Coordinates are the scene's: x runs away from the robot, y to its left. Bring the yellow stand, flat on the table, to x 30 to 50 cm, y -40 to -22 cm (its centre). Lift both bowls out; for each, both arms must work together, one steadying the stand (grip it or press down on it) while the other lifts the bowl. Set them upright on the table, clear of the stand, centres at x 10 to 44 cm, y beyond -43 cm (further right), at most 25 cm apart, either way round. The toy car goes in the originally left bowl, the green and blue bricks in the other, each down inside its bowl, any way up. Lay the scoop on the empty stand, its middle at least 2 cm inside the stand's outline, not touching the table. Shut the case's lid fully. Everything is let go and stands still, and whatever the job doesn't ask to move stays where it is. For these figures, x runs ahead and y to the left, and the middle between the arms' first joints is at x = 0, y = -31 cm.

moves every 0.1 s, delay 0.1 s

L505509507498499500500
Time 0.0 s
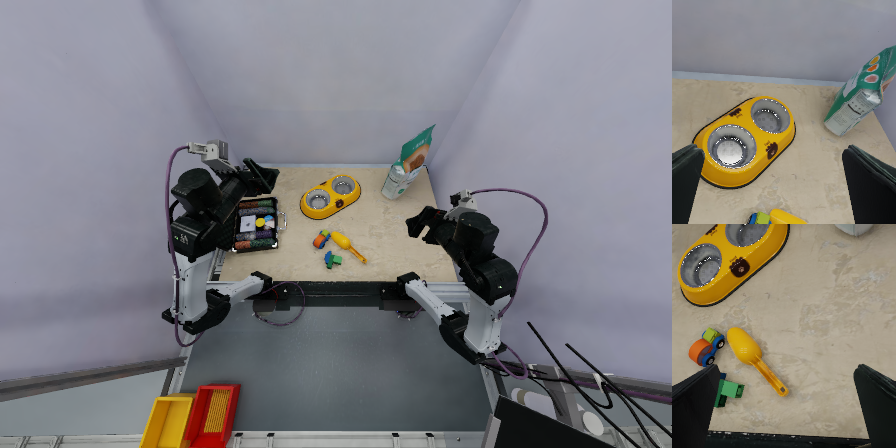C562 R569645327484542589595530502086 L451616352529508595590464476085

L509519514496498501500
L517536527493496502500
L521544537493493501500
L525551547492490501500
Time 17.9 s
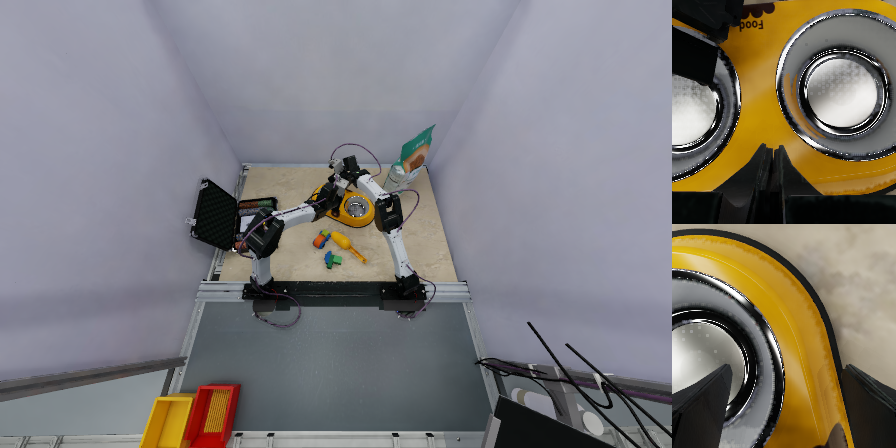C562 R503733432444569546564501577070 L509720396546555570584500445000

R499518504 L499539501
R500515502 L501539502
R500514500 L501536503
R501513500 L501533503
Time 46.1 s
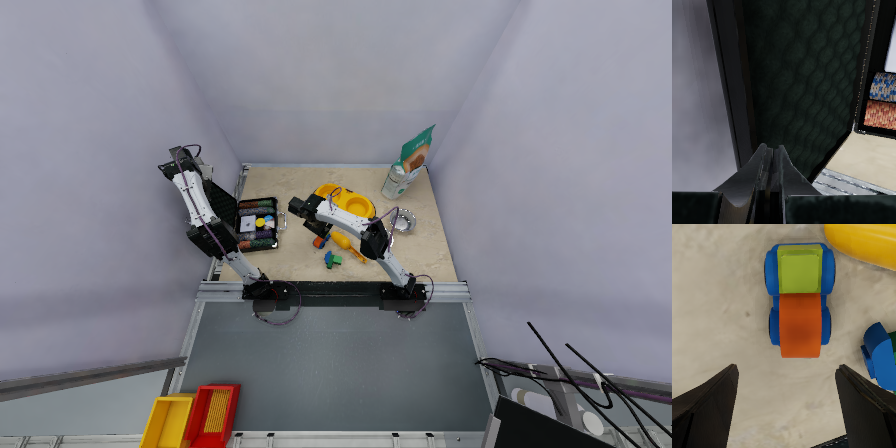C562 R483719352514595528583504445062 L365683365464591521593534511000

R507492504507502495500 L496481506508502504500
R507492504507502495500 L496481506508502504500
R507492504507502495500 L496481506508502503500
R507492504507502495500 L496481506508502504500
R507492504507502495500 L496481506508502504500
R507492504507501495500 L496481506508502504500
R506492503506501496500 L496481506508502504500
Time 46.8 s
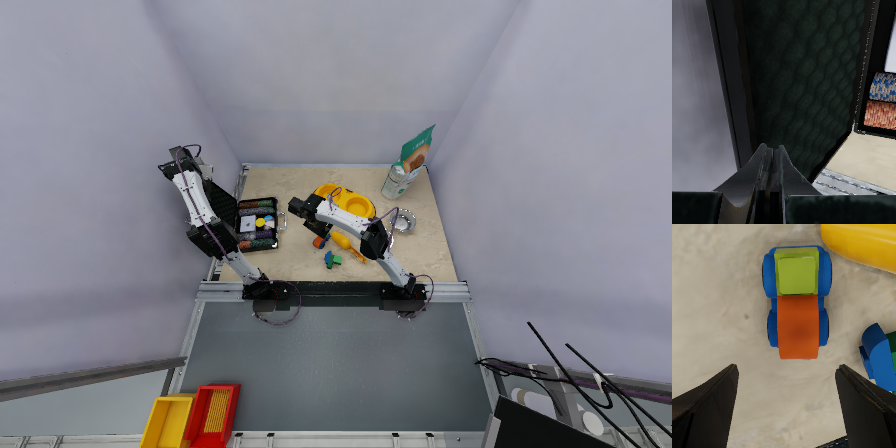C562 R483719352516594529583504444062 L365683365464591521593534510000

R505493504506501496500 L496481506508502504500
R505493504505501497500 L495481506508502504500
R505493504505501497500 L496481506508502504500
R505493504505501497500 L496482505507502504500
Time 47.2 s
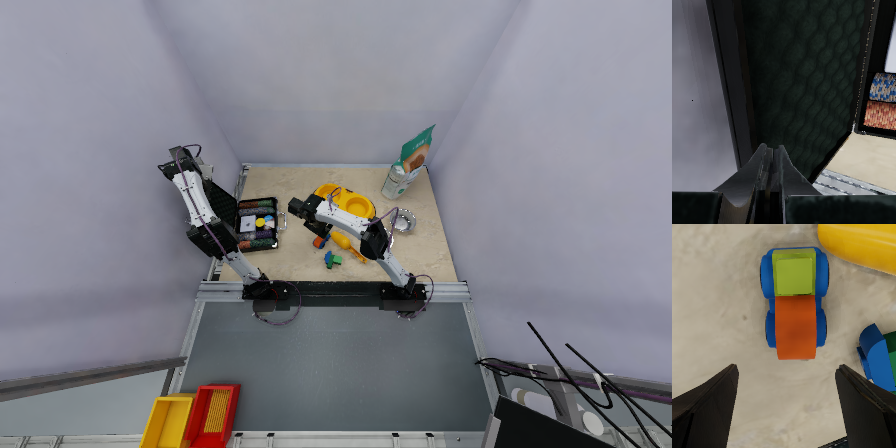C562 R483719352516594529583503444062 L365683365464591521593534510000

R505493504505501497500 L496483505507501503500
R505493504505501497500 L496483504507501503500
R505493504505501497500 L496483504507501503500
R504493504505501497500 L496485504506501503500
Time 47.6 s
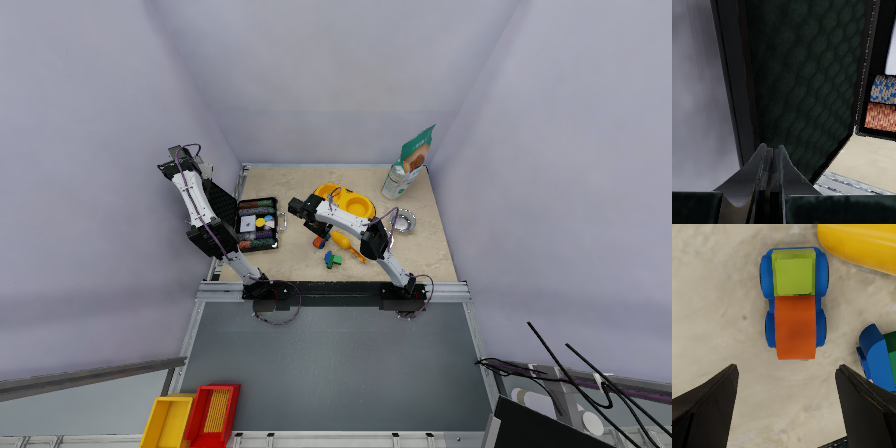C562 R484719352517594530583503444062 L365682366464591522593535510000

R504494504505501497500 L497485504506501503500
R502496503504500498500 L497485504506501503500
R502499502503500498500 L497485503506501503500
R502499501 L497485503506501503500
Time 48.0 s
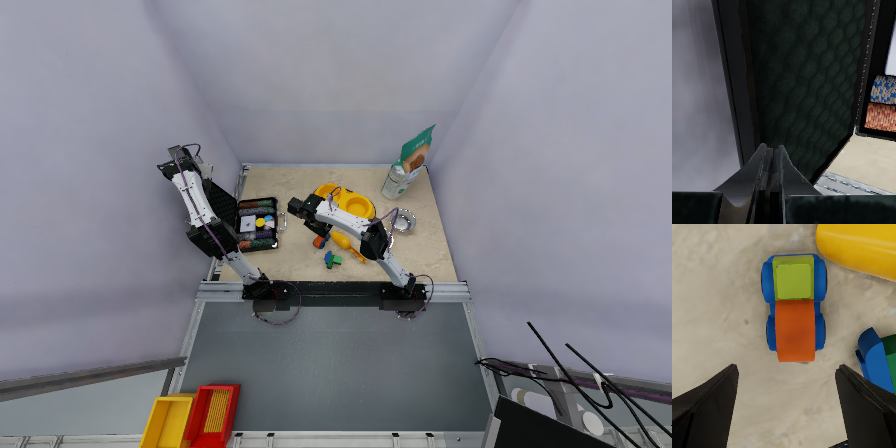C562 R484717353518593532582504443062 L365682366464591522593535510000

R502499501 L497485504506501503500
R502499501 L497485504506501503500
R502499501 L497485504506501503500
R502499501 L497485504506501503500
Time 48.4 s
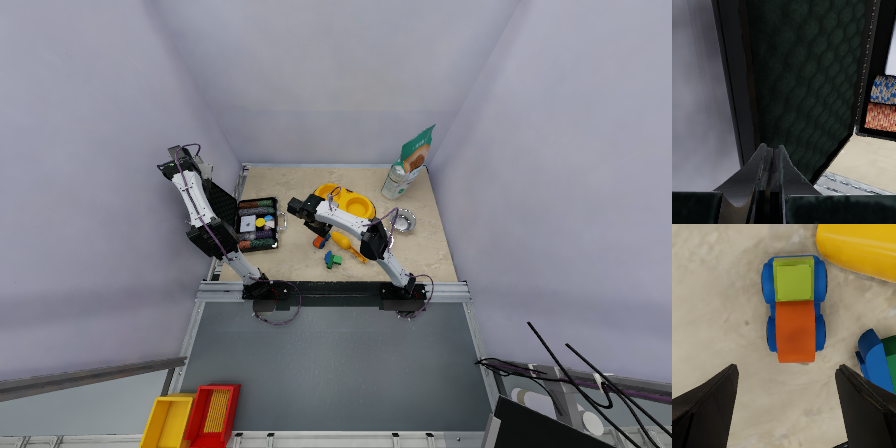C562 R484717353518593533582504443062 L365682366464591522593535510000

L497485503506501503500
L497486503505501503500
L498489502504501502500
L498491501504500502500
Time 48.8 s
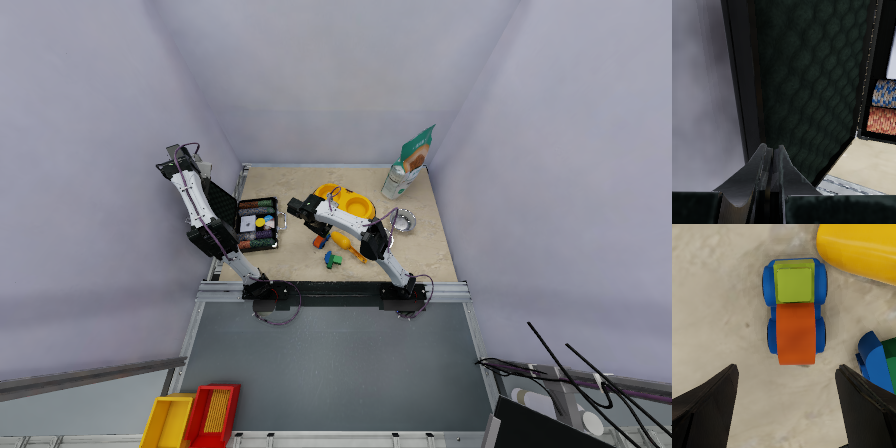C562 R484717353519592534582504443062 L364681366463590524593535510000

L499492500503500502500
L499493500503500501500
L499493499
L499493499
L499493500
L500493500
L500493500
R500510498495499501500 L500493500
R499519496491497502500 L500493500
R499533494487496503500 L500493500
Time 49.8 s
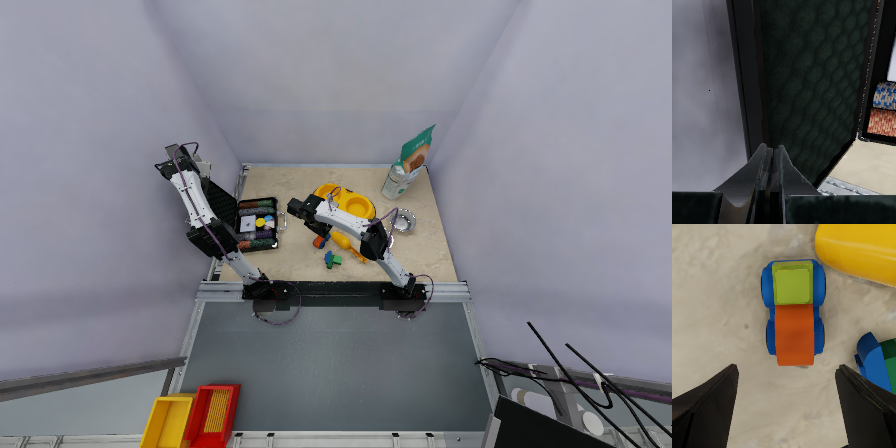C562 R485717353519592534582504443062 L364680366463589525593535510000

R496542493485495505500 L500493500
R494541497488496506500 L500493500
R492536501492497507500 L500494500
R490527502495497507500 L500495499
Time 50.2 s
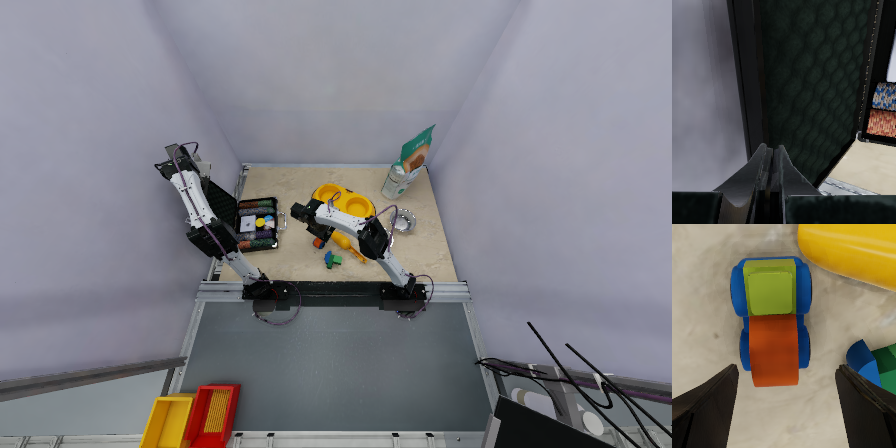C562 R486727350521595525584496445062 L364680367463589526593535510000

R490522501496498506500 L500495499
R491514502497498506500 L500495499
R494510502497498505500 L500495499
R496508501496498503500 L500495498
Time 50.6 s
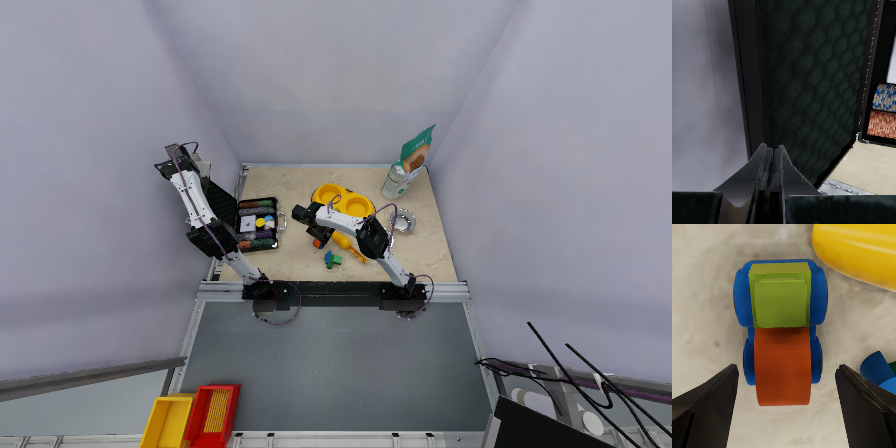C562 R485733351518595524584498446062 L364680367463589526593535511000

R497506500496499503500 L500495498
R497505501496499503500 L500495498
R497505501496499503500 L501495499
R497505501496499503500 L501495499
R497505501496499503500 L501495499
R497505501496499503500 L501496499
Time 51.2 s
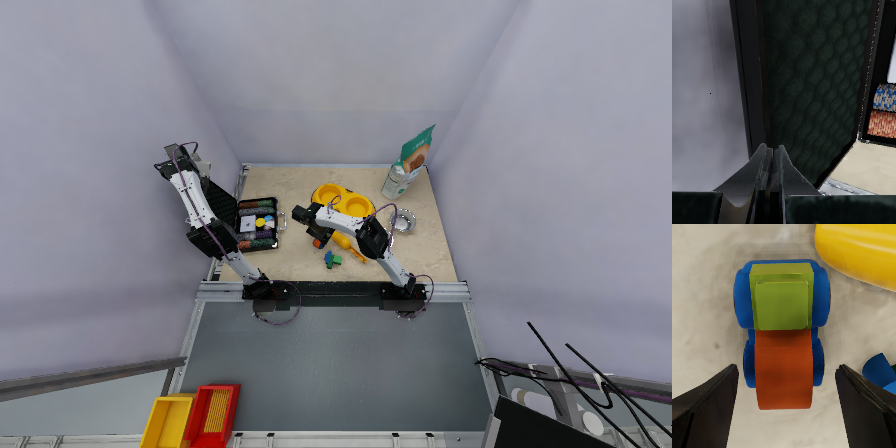C562 R485734350517596524584498446062 L364680367463589526593536511000

R498504501497499502500 L501496499
R498504500 L501496499
R499504499 L501496499
R499504499 L501497499
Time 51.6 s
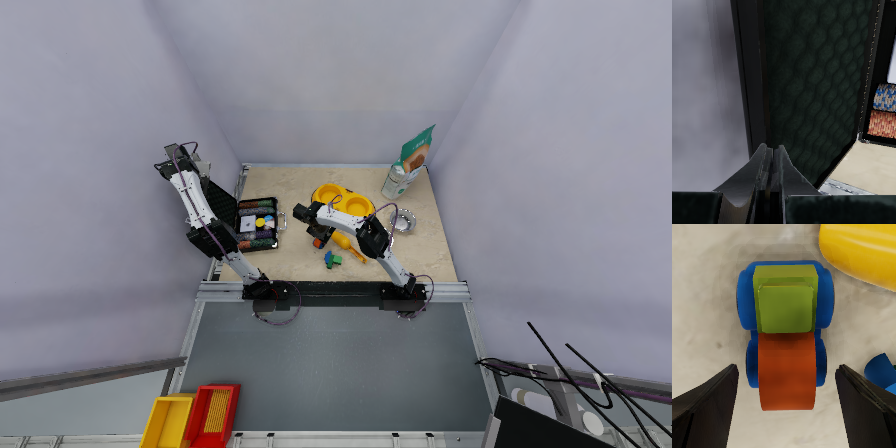C562 R485734351515596521584498446062 L364679367463589527593536511000

R499503499 L501497499
R500503499 L501497499
R500503499 L501497499
R500502499 L501497499
R500502499 L501498499
R500502499
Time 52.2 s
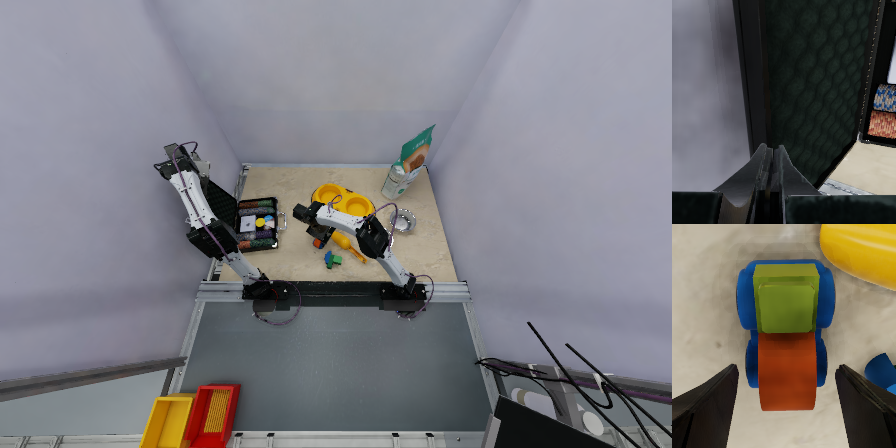C562 R484734351515597521585498447062 L364679367462589527593536511000

R500502499
R500502499
R500502499
R499502499
R500502499
R500502499
R499502499
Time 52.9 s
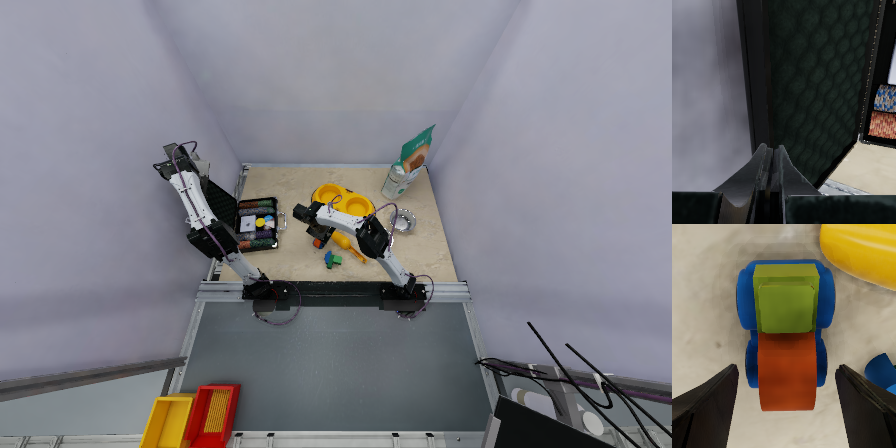C562 R484734351515597521585498447062 L364678367462588528592536511000

R500502499 L500502500
R500502499 L500502500
R500502500500500500460 L500502500499500500540
R500502499500500500460 L500502500499500500540
R500502499500500500460 L500502500499500500540
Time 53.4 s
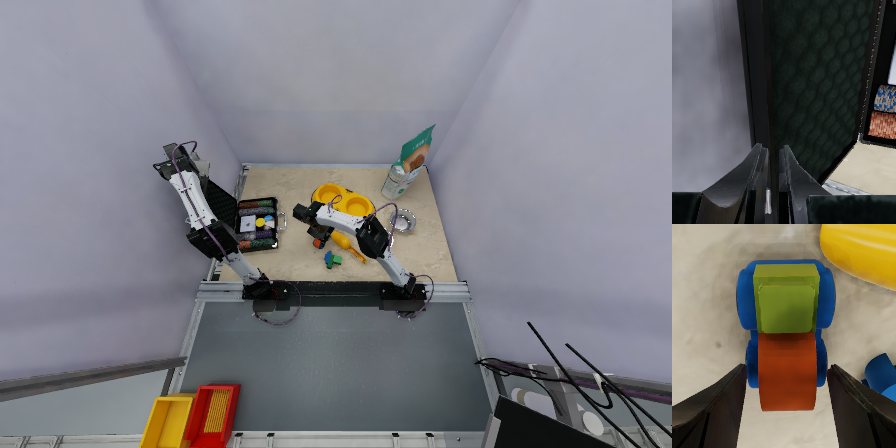C562 R484734351515597521585498447041 L364678367462588528592536511022

R500502499499500500471 L500502500499500500529
R501502499499500500471 L500502500499500500525
R501502499499500499471 L500502500499500500516
R501502499 L500502500
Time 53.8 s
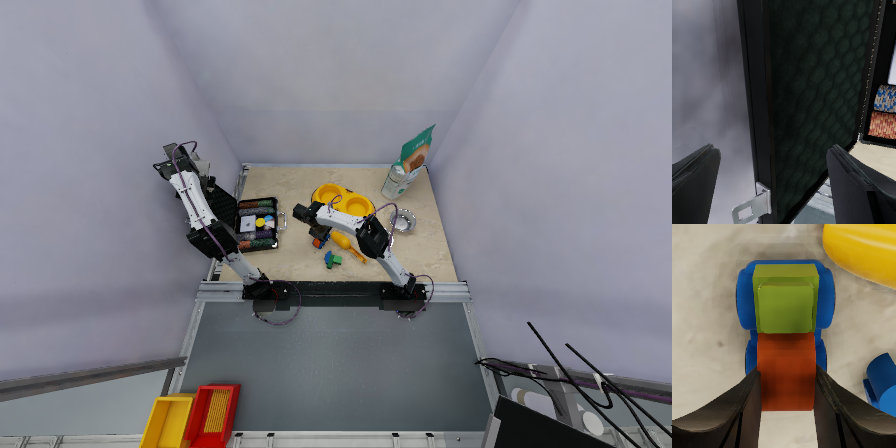C562 R484734351515597521585499447030 L364678367462588528592536511066

R501502499 L500502500
R500502500
R500502500
R500502500
R500502500
R500502500
L494513499
R500502500 L487524497500498500500
R500489500 L484535497
R500476500 L481534497503497502500
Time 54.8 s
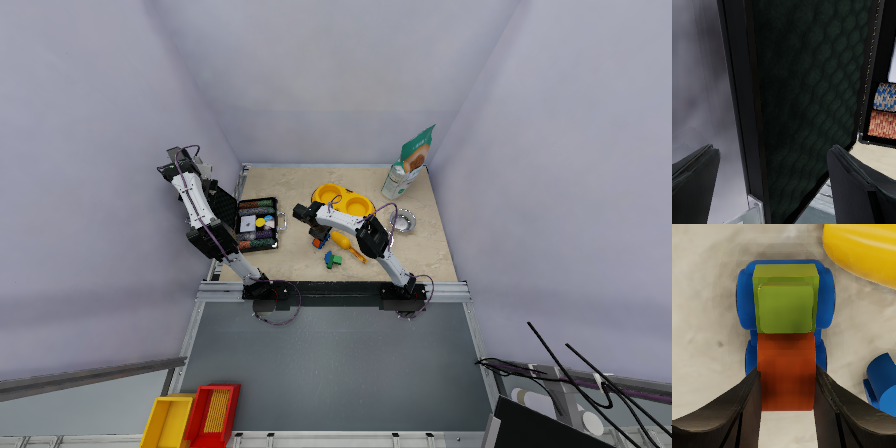C562 R484734351515597521585499447030 L363685366464590524593535510066

R505457499501500500490 L485526502505498503500
R511438498 L489520505507499504500
R531437497504500497490 L499507509507500506500
R549439497507500495490 L507498508506500508500
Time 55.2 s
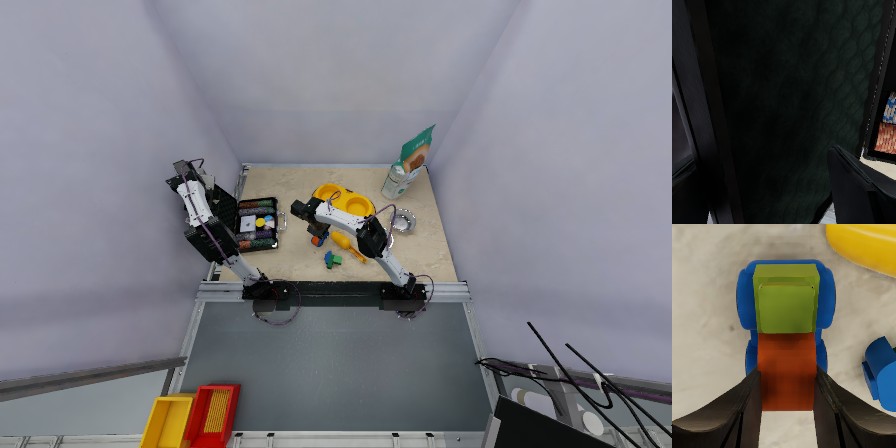C562 R483727351515597521585499447029 L360697364464591522593535511066

R571453496511500493490 L525489509504500510500
R584462498514499492490 L539484510502499512500
R591472502518499492490 L553485511501499514500
R588478510521499493490 L559489512501498515500
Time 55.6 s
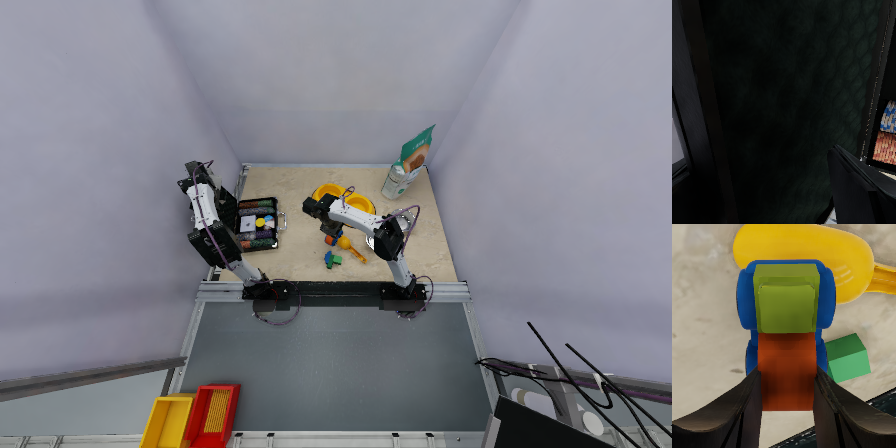C562 R503718348523595523584493447029 L367696366455586524589544510066

R587484513523498493490 L558499508500496516500
R586485514524498493490 L555504506501494517500
R580486514524497493490 L551512504501493518500
R574485514523497493490 L547516503501492519500
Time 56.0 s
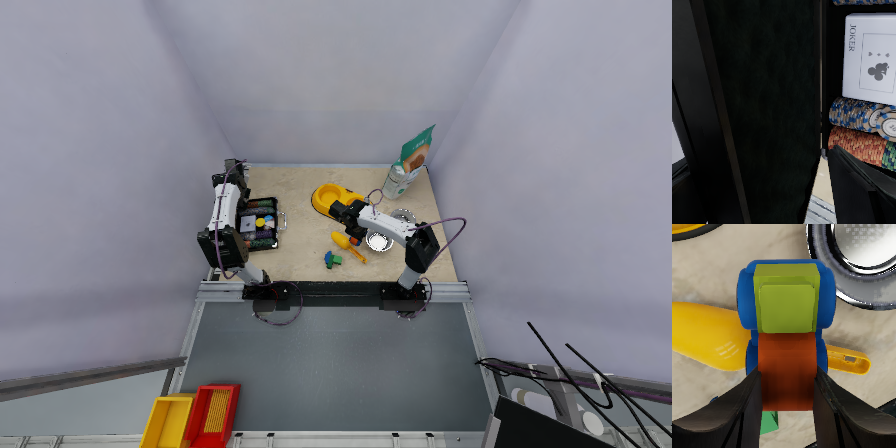C562 R531716347530589534584493446029 L388696370445579525582557503066

R562487515521497493490 L542521503502491520500
R554490514518497493490 L538527504501491521500
R538502513515498493490 L532535502500491520500
R525513512513498494490 L528537500499492520500
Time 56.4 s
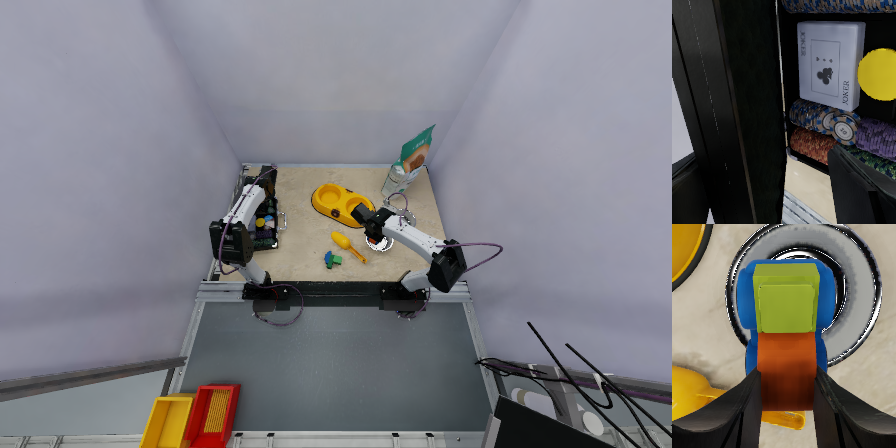C562 R550715348533583545584497446029 L405703373433570526573568503066

R511523511511498496490 L520534498500492519500
R504528511510499498490 L515531498501493519500
R500522512508500501490 L510528498501494518500
R499517513505501503490 L507525498501495517500
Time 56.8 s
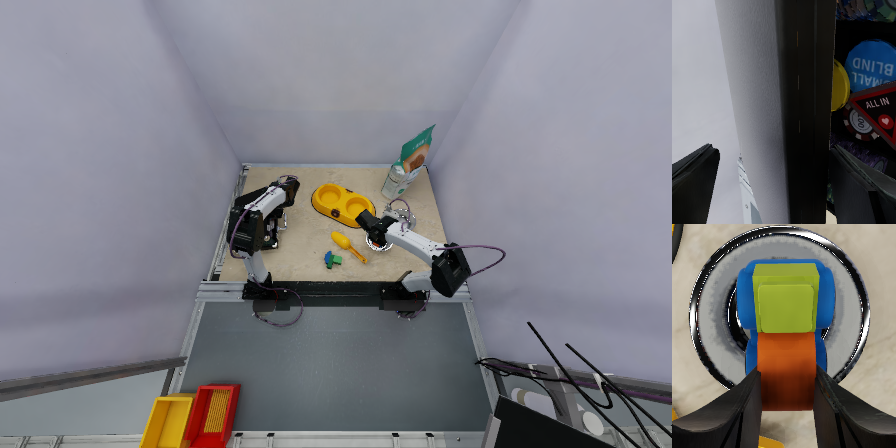C562 R554724348534581548585495448029 L415716375424561523563577504066

R498511511500501505490 L505519498501496515500
R498508508496501508490 L505514498501497514500
R497507503494500508490 L511504499501498512500
R495504502494499509490 L516496501501498510500
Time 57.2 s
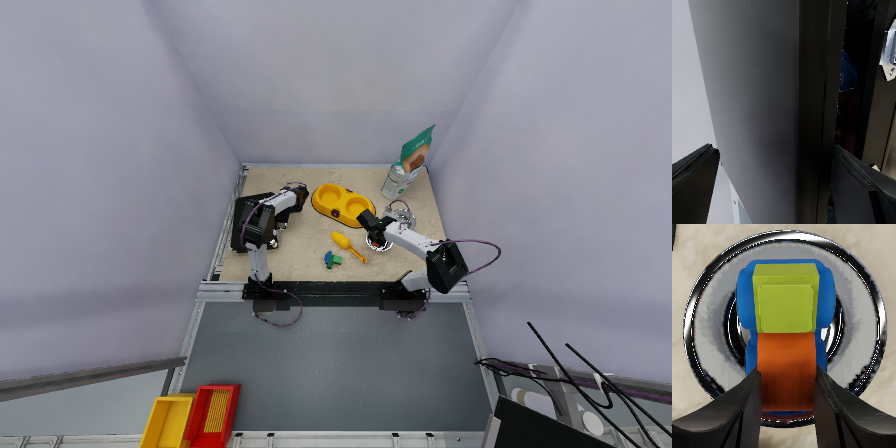C562 R555729349533583544584495446029 L419725375419555521557582505066

R494500503497498507490 L522489504501499509500
R493497504500498505490 L524485505501499508500
R494496504502499504490 L520481502500499505500
R494496504503499503490 L516478499499499502500
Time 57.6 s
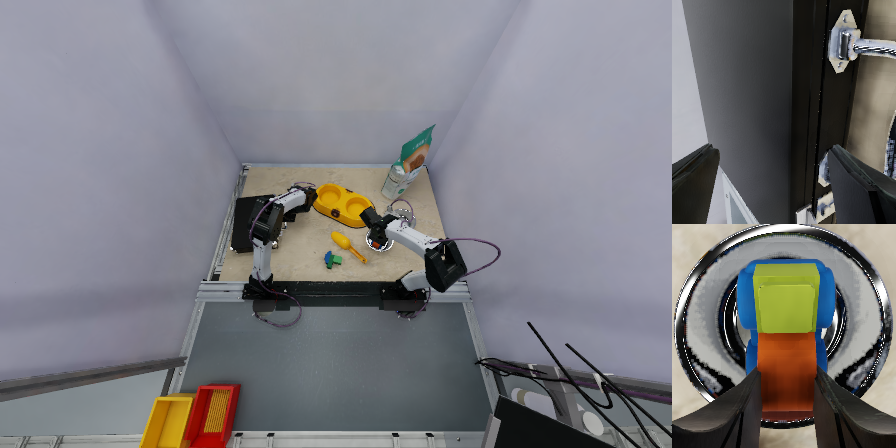C562 R555730349530587539584495447029 L427725377418553522556583507066

R494496504503499503490 L511467497500498493500
R494496504503499503490 L509458496500498485500
R494496504503499503490 L500455494502498476500
R494496504503499503490 L492451493503500470500
